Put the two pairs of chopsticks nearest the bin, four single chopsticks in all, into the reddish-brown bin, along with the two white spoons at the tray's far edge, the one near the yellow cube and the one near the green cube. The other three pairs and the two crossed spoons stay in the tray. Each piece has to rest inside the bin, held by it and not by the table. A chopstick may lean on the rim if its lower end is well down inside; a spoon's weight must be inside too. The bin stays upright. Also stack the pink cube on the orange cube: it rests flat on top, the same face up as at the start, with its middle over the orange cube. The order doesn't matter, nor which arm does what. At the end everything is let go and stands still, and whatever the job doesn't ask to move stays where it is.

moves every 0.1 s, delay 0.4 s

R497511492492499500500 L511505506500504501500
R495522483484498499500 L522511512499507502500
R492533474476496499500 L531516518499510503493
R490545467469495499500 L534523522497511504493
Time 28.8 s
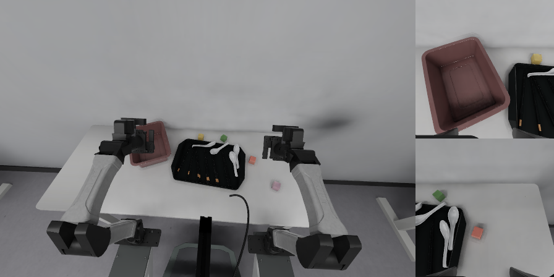C551 R577660359503570571600500497074 L429658367505568573600499494074

R490552462465495499500 L532526523497510505495
R490552459464495498500 L530525523498510506500
R490548458464495498500 L530522523499511506494
R490545458465495498500 L531521523499511506500
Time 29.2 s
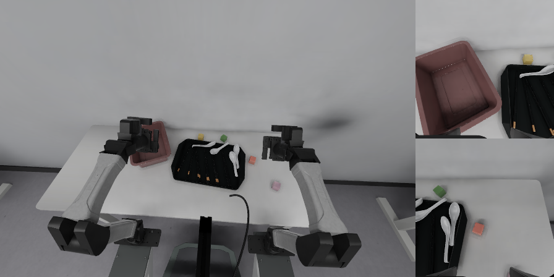C551 R576662357502575566600500498074 L436659370511567573599500486067

R492540460468495498500 L531521524499511506494
R493535462470496499500 L532520524499511506500
R495525470478497499500 L532521523499511506495
R497517476483498499500 L532522523499512506500
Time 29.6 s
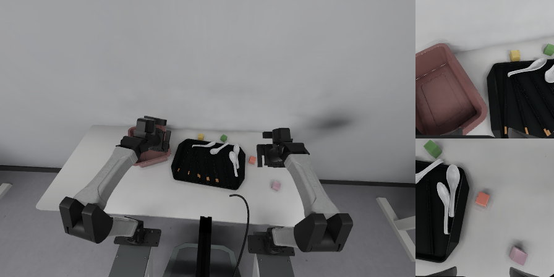C551 R573675349499591542600500503074 L447665375517570570597502474060

R497511481488498500500 L532523522499512506495
R498510484490498500500 L533523522499512506500
R498510486491498500500 L534523521499513506494
R498510486491498500500 L536524521499513506500
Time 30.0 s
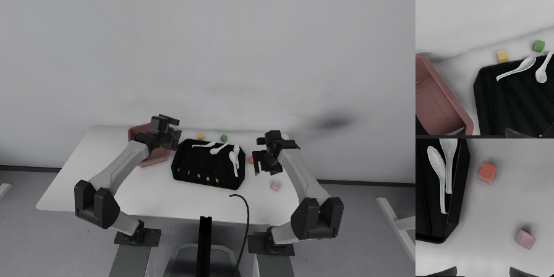C551 R571682343499597523600500505074 L457670381522571567593505464055

R498509488492499500500 L536525520498514506495
R498508490493499500500 L535526520498514506500
R499505493496499500500 L535527518498514506495
R500503496 L536528517497515505500
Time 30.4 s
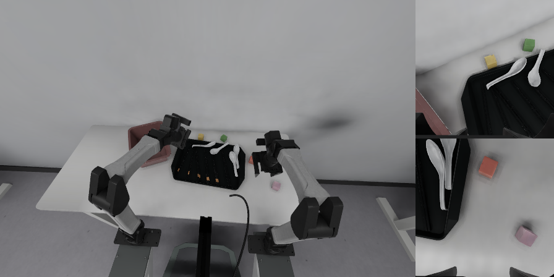C551 R571683341499598520600500506074 L469675388527572564588509453046

R500502498 L538530516497516505495
L538531515496516505500
L536534512496517506495
L535536511495517507500
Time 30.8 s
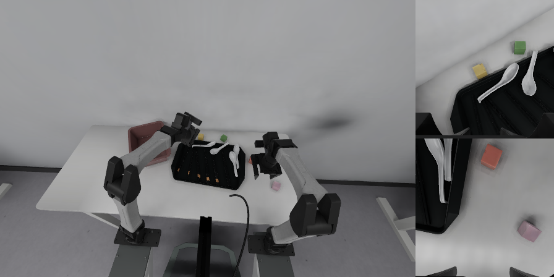C551 R571684339498599514600501507074 L479679395531573562581513443040

L533540508494518508495
L531542506493518508500
L520539498492515508500
L515539495492514508500
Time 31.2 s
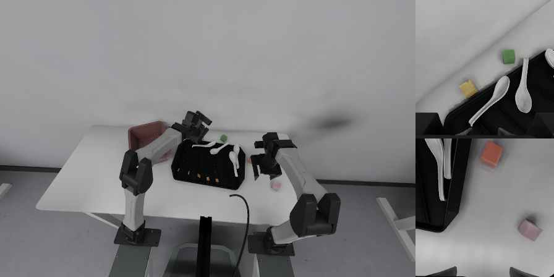C551 R571685338498599513600501507074 L491683402537572559573517434034

L512538493492514508500
L514537495493514507500
L513538493493513507500
L509536490492510506500
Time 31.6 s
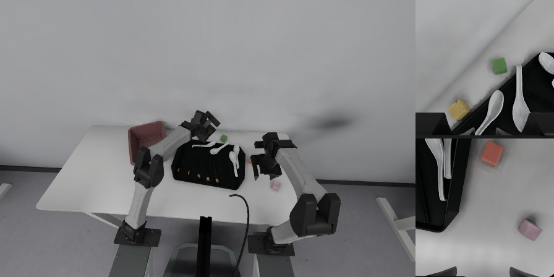C551 R571685338498599513600501507074 L500688408542573554563520425029

L507534489492509506500
L505533490493509506500
L506533491493509506500
L505535490493510506500
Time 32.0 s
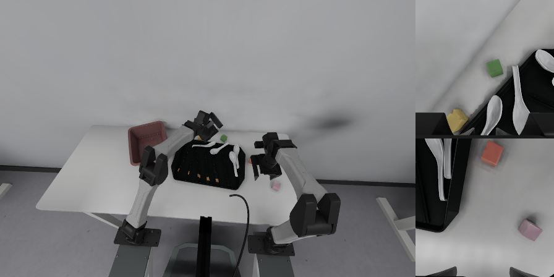C551 R571685338498599513600501507074 L504692410544574551555523420029

L506536490493510506500
L505535489492509506500
L504532489493507505500
L503529488493506504500
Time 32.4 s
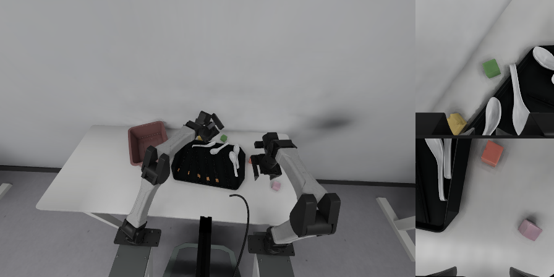C551 R571685338498599513600501507074 L505693411545574549551524417029

L502527486492505504500
L502527487492504504500
L502527487492504504500
L502527487493504504500
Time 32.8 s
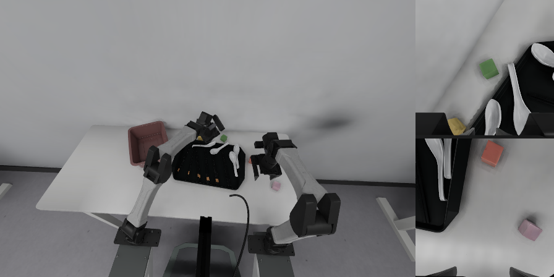C551 R571685338498599513600501507074 L506696412546575547546525415029

L501525488493503504500
L500519490495502503500
L499511494497501502500
L498504498
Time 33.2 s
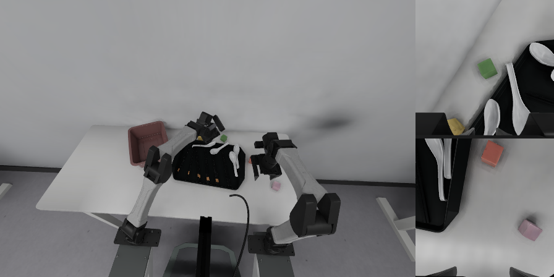C551 R571685338498599513600501507074 L507697411546576545544524414029

L498502499
L498502499
L498502500
hold
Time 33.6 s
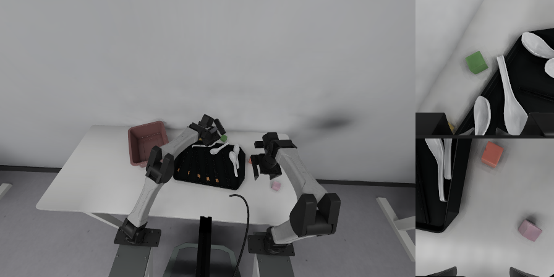C551 R571685338498599513600501507074 L507702408545579541541522412029

L500497502
L500497502
L500497502
L500496503
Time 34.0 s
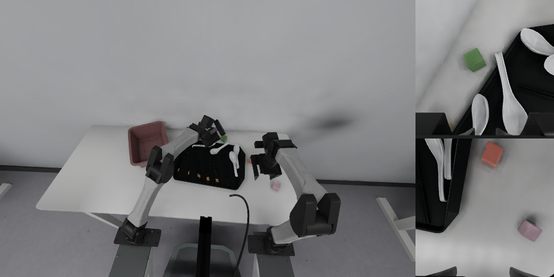C551 R571685338498599513600501507074 L507703407545580539541521411029

L500496503
L500496502
L500496502
L500496503
L500496503
L500496503
L501496502
R512507501500506500500 L511500507501498499500
R523513502499512500500 L521504511501496499500
R533518502499517501493 L523512514501495499500
R538519505499521501493 L520526507497495501500
R537521506499521501495 L509535499494496503500
R535523507499521501500 L501534499494496504500
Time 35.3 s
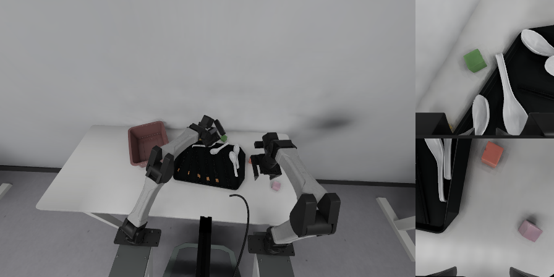C551 R571686338498599513600501506074 L508702409546579541542522412029

R535524507499521501494 L496524496494497504500
R535524507499521501500 L496514497496497503500
R532521507499520500500 L496508498497497503500
R528519506499518500500 L496508497497497503500
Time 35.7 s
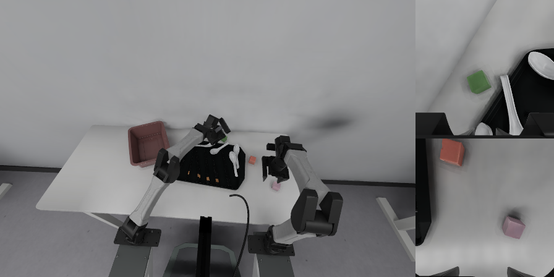C551 R583691338501599512599501487065 L516705413548576544543523413029

R518513504500512500500 L496509497497497503500
R510508503500508500500 L496512496496497503500
R504505501500505500500 L496513495496498503500
R503504501499504500500 L497511496497499502500
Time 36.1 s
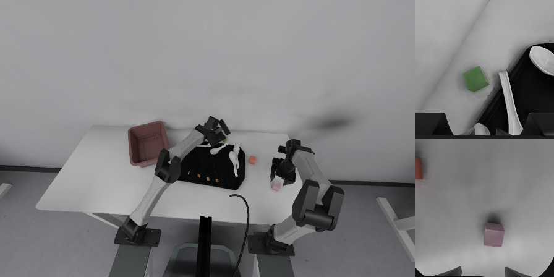C551 R593697339502599510595501468061 L516707413547577543544522413029

R503504500499504500500 L498506497498499501471
R503504499499504500500 L500501499500500500471
R503503499499503500500 L501501499500500500485
R503503499
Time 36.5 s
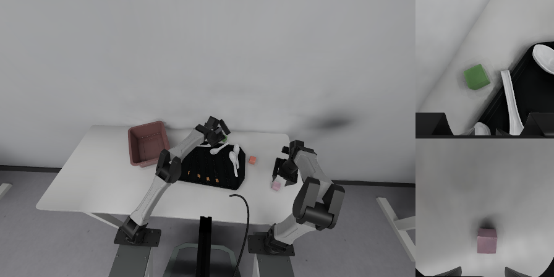C551 R596699340503599511593502463061 L515708414545578543545522413029

R502502499
hold
hold
hold
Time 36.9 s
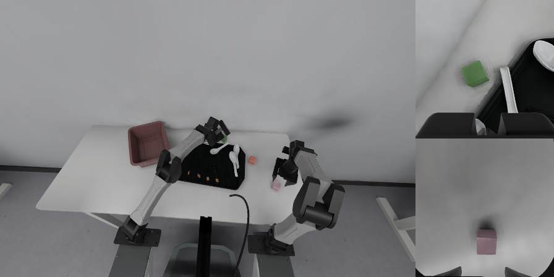C551 R596699340503599511592502461061 L514710413544579542546521413002

hold
L500497502
L501481505504500497498
L502465506507500495498
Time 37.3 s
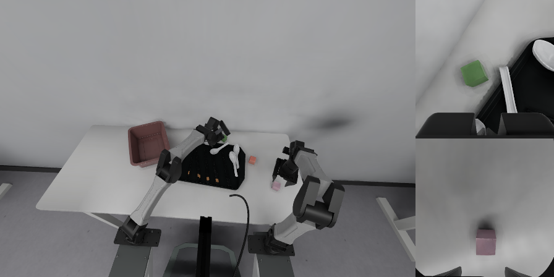C551 R596700339502599510592502460061 L515710412544580542545521413002

L502461507508500495498
L499446509510498493498
L496430513512496491498
L493419514514495490498
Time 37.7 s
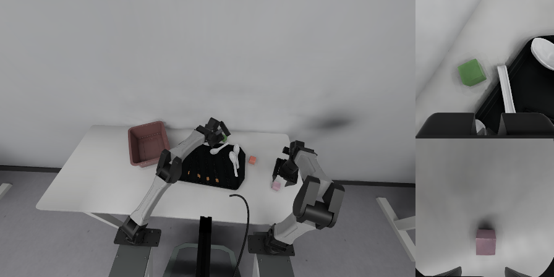C551 R596700339503599510592502460061 L515711412543580541545520413002

L496428514513496491498
L495443513510496493498
L483453512507492494498
L470455511504488495498
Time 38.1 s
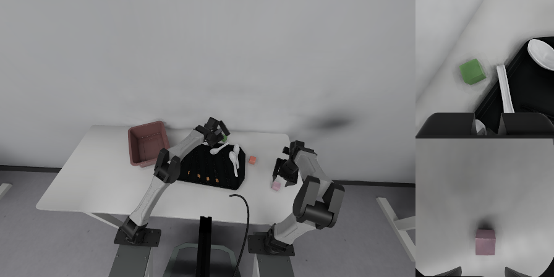C551 R597700339503599510592501460061 L514707411544579543546521414002

L466452511503487495498
L459446512504484494498
L455447508502483494498
L464455503501486495498
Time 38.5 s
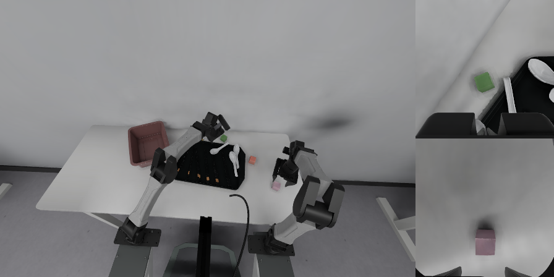C551 R597700339503599510592501460061 L514696413547574548550523416002

L461461502500486496498
L458468500499485496498
L451473498498483496498
L445473500498482496498
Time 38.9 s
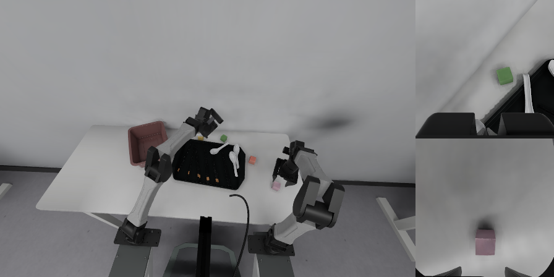C551 R597700339503599510592501460061 L503688417542572555562522424002

L445472502500481496498
L447472503501482495498
L449474502501482495498
L451474504502483495498
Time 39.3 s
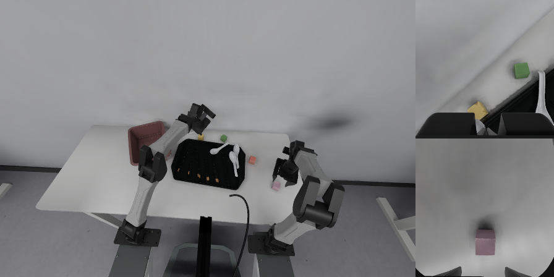C551 R597700339503599510592501460061 L492685418536573558572518433002

L451474506503482495498
L451474506503482495498
L451473506504482495498
L451473505504483495498
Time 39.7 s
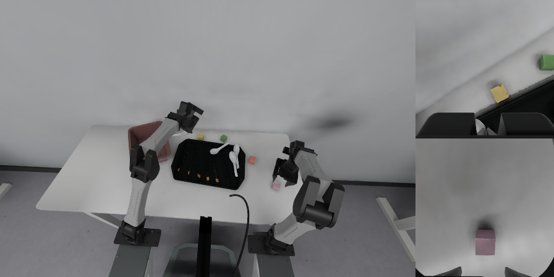C551 R597700339503599510592501460061 L478685419527575560582515444002

L451473504504483495498
L451473505504483495498
L451473504504483495498
L451474503503483495498
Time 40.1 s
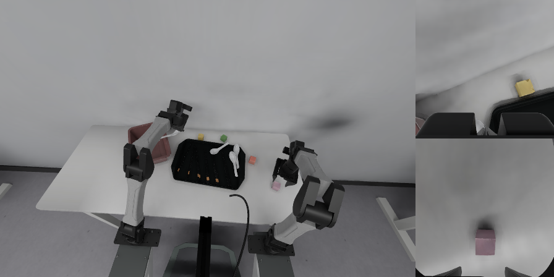C551 R597700339503599510592501460061 L463685421519576562591511459002

L451474502503482495498
L452474501502482496498
L452474502502483496498
L453474503503483496498
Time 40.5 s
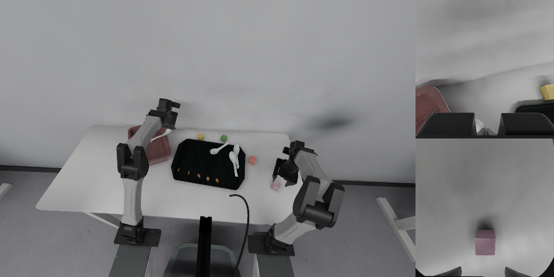C551 R597700339503599510592501460061 L447685423510577564597507477002

L466481502502488497498
L469490499499489498498
L473494499498490498498
L473496500498490498498
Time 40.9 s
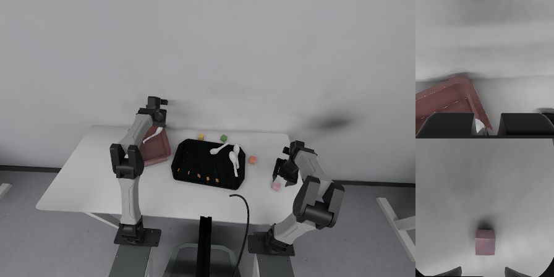C551 R597700339503599510592501460061 L432682425501576565600504494002

L476499499498491498498
L476500498498492498498
L480499499498493498498
L483497500499494498498
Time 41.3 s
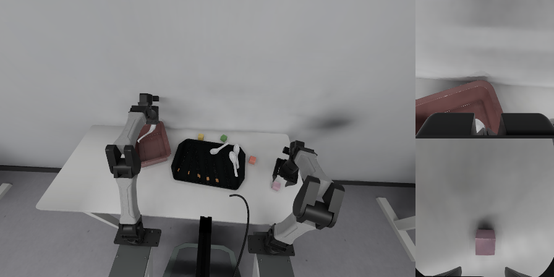C551 R597700339503599510592501460061 L424679426497575566600502503002

L484496500499494499498
L484496499499494499498
L484497499499494499498
L483497499499495499498
